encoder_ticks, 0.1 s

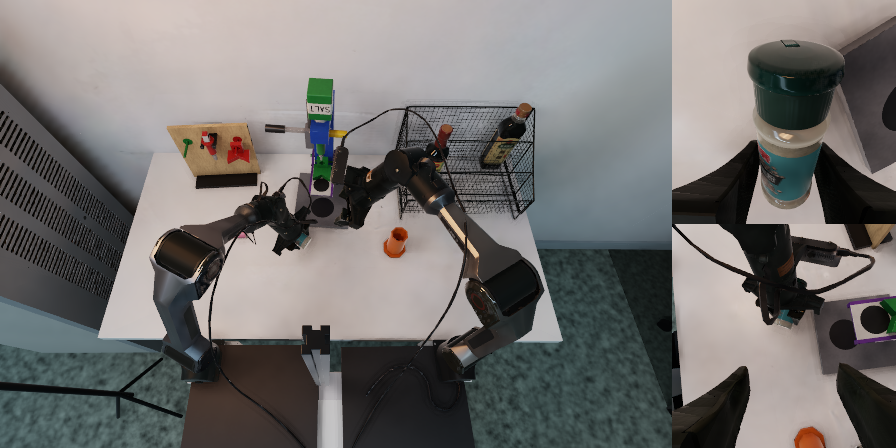R joints 29 95 -88 24 68 -56, 293 -28 257, 9 48 -87, 99 -17 1, 65. L joints -28 109 -63 -19 37 -70, 313 83 48, 9 -25 -96, 80 -55 22, 38. Camera -110 0 965, 46 -2 -89, 0 -100 2
2378,3133,1052,2322,2817,1410,65,1728,3289,1335,1830,2467,1252,38

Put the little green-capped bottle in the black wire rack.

2378,3133,1052,2322,2817,1410,66,1679,3232,1387,1907,2360,1264,22
